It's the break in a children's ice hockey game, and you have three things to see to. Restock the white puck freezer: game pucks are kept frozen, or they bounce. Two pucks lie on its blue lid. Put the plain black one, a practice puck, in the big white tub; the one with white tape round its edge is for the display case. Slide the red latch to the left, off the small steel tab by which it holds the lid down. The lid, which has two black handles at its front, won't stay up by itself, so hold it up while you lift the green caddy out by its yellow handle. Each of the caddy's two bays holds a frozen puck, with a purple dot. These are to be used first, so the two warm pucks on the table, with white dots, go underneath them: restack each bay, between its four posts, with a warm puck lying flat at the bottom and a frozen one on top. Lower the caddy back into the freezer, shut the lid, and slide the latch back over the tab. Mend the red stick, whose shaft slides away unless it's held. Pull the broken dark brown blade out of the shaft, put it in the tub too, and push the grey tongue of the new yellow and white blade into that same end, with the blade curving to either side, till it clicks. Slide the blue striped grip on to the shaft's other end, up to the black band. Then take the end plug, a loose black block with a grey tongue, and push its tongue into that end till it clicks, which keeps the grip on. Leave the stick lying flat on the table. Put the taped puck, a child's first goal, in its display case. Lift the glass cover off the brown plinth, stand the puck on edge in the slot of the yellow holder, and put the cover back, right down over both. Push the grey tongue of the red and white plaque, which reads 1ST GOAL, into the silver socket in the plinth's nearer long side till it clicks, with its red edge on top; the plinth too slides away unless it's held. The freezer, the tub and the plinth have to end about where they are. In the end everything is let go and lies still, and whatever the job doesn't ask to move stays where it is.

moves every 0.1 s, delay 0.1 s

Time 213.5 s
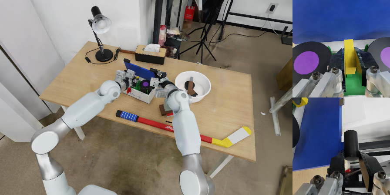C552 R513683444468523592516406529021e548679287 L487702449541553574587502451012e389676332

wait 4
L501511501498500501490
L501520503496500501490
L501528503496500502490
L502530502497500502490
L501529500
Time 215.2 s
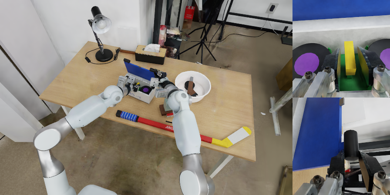C552 R513683444468523592516406529021e548679287 L487717450540556572587501451023e387680336

L500505498
L500504499
L495493489
L489483479
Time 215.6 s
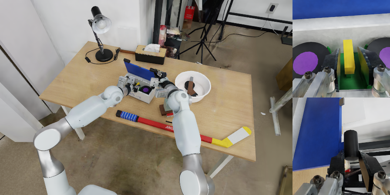C552 R513683444468523592516406529021e548679287 L487717448540557572587501451023e385679335

L487476476
L486479475503502498500
L483483473506503497500
L484487475506503497500
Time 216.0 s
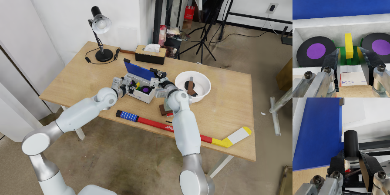C552 R513683444468523592516406529021e548679286 L479708439542553574587500450023e375678329

R495503492 L484492474508506495500
R491505485 L478495475512507493500
R492504488 L484501482507504496500
R491507486501499499490 L490505479507505496500
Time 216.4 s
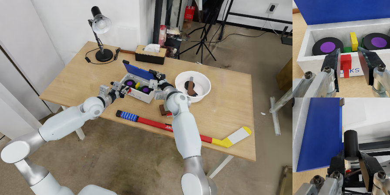C552 R511684440468523592516405529021e551678282 L471705431551538577583501444023e355685322

R488511480503499499490 L484499477512507494500
R486516476502499499490 L484518485508505495500
R486518477502499498490 L499536493503503498500
R489516482 L505537498501503499500
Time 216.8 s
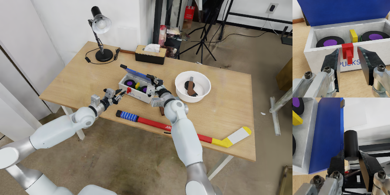C552 R507688433468519593515404525021e554677276 L467709427557526578580503440023e346691320

R489522481501499498490 L501523500
R488527479502499498490 L501507499
R488533479502499498490 L502500499
R489535482502499498490e514509492
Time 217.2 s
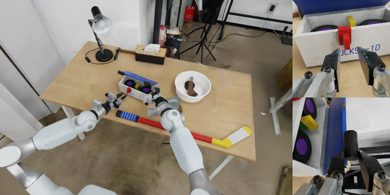C552 R503696426468516593512403521021e557678271 L467715427558527577580502439023e345693322

R493525489e510507497
R495523493
R498520494502500499490
R498519494
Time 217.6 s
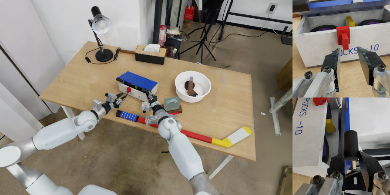C552 R501706422467515593511403520021e560680270 L467715427558526577579502439023e345693322

R499516497
R501510499502500499490
R502509500
R502508500
